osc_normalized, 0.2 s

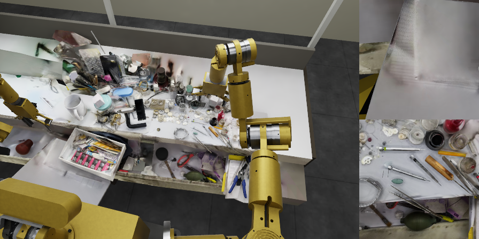R 575 -256 205, 23 1 -97, -1 -100 -1, 91. L 354 480 66, 1 0 -100, 0 -100 0, 91. Camera -43 -263 1099, 49 11 -87, 23 -97 0

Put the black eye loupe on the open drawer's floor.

[0.093, -0.019, -0.114, 0.105, 0.034, -0.356, -1.00, 0.000, 0.000, 0.000, 0.000, 0.000, 0.000, -1.00]
